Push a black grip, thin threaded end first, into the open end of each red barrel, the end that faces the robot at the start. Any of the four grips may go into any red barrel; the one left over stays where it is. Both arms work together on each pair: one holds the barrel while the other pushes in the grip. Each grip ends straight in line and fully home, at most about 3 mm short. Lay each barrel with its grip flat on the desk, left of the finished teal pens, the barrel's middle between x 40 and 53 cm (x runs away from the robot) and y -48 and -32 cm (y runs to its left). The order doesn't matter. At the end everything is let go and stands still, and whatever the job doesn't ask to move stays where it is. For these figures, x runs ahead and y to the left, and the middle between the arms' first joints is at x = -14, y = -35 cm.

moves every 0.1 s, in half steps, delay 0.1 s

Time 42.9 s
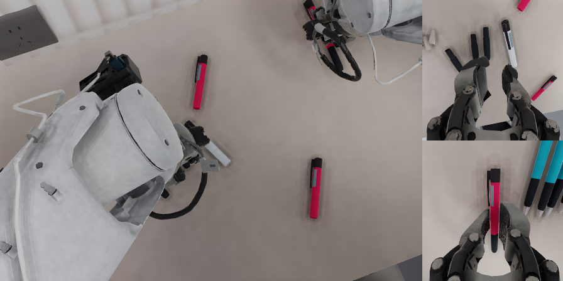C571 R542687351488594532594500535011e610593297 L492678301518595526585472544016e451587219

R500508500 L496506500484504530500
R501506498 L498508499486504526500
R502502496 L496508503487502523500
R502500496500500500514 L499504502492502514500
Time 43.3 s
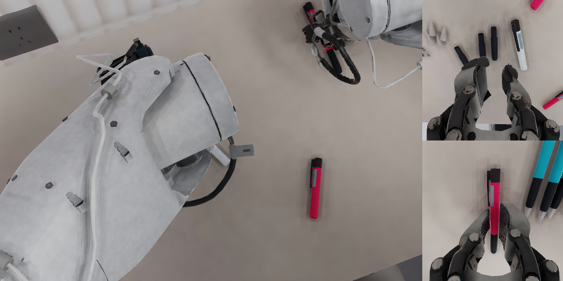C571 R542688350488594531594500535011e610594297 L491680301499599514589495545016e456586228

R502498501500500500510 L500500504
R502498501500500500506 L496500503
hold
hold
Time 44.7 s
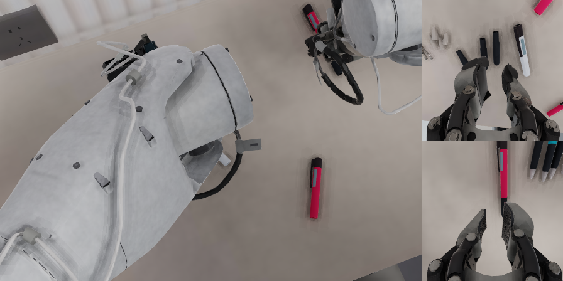C571 R539678335489594531596503528020e616588300 L490682302494599512590500544016e459586232

R502500455e471436516 L502506501
R503500454503504495500e467444509 L500506500
R496500441502504496500 L500506500e500492504
R490500431503504499500 L500506500e501490507
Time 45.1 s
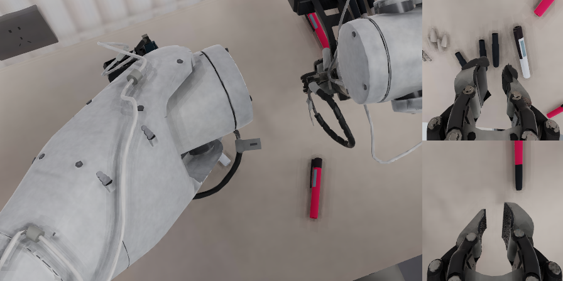C571 R539678324491594532597501523020e611579302 L491683302495599512590499544016e459586233

R495502454 L499502502
R495502454501502498500e477486496 L498504504
R496502441501508498500e471488495 L501506503
R492502441500506500500 L500506500
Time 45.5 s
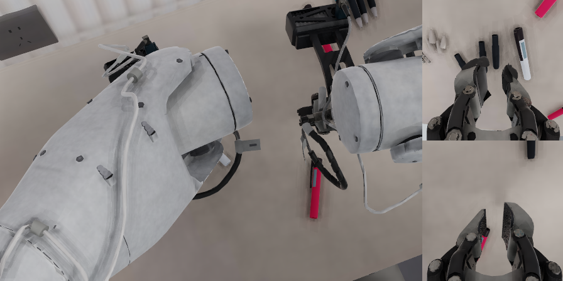C571 R538678314493594533598501519020e608576302 L490683302494599512590500544016e459585234

R492504443500508500500 L500508500
R493504437498510499500e475510491 L500510500
R490506435497510501500e467500489 L502510501
R493502451500510500500 L503510499
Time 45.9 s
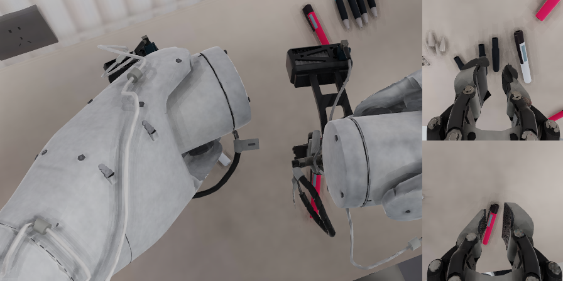C571 R536679301496594533599501510020e603578300 L490685303494599512590500544016e460586234

R496502461501512498500 L500510500
R493504462500512500500 L500512500e502494505
R494502469499512502500e463476489 L500512500501498498500e503494506
R496502475497512501500e458466489 L497508501
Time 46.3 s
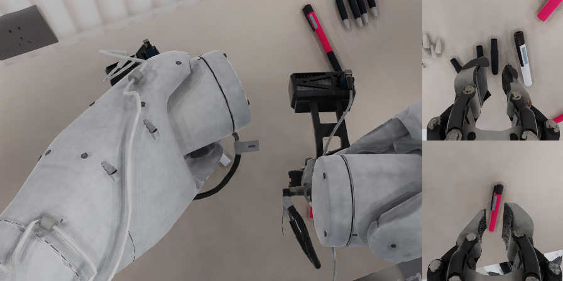C571 R535679293499595532600501500020e597578298 L490687303495599512589499545016e461586235

R499498490504510497500 L497508501
R499500490503512499500 L500508500
R498502487500512500500 L502510496
R499502486500512500500e476486489 L502512496
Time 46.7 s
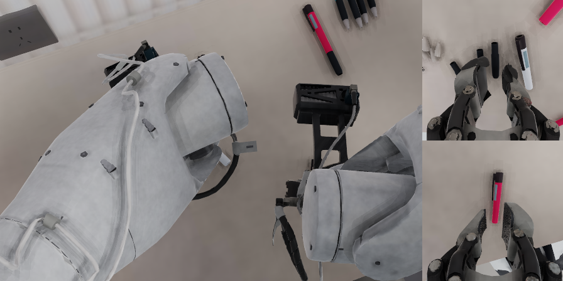C571 R535679291502594534600500493020e593575296 L490688303495599513589499545016e461586235

R498502487500510500500e474482488 L501510498
R498498495503508499500 L503510499
R498500495502510501500 L501506498500500500484
R499502490500508500500 L501504498498500499484e502490508
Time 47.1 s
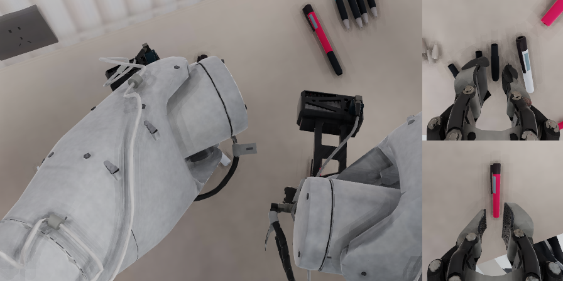C571 R535679288504594533599501485020e589573295 L490689303495599513589499545012e461586235

R499502493 L501502498500500500493e502490508
R497500496 L500502500499502502493
L501502498500500500493
hold
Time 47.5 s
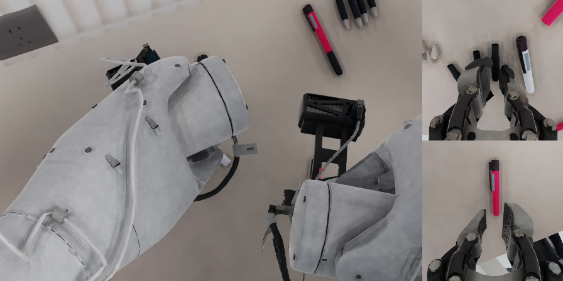C571 R535679287505594533599500483020e589574294 L490690303495599512589499545008e462585236

hold
hold
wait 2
R502506501 L503476499501500498493
R503510504 L505450498503502495493
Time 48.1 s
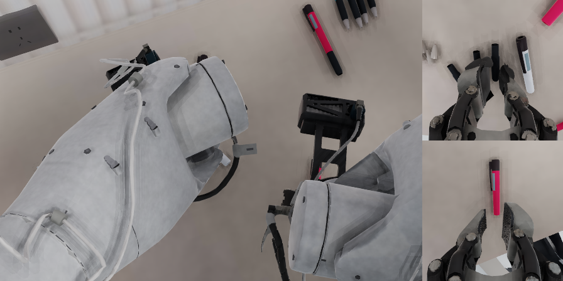C571 R535679287505594533598501483020e588574294 L490689303495599512589499545008e461585236

R503510506 L524436502508504490493
R504510509500498500500 L543440501512504486493
R503508506 L538460498508502489493
R506510506 L539476496509504487493
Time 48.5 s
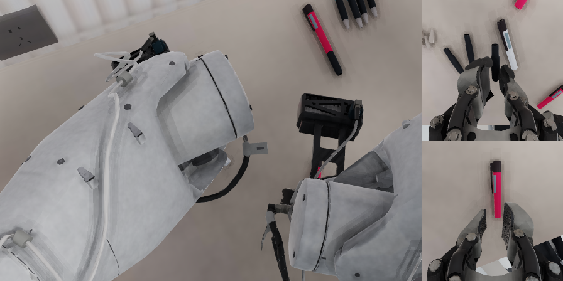C571 R534681288505594533599501483020e589575294 L496679303502598518590491542008e456581232

R503512506501498498500 L551482494512506482493
R505512507 L553484490514506478493
R504512505 L548488492514506478493
R504514505500496500500 L539492492513506480493
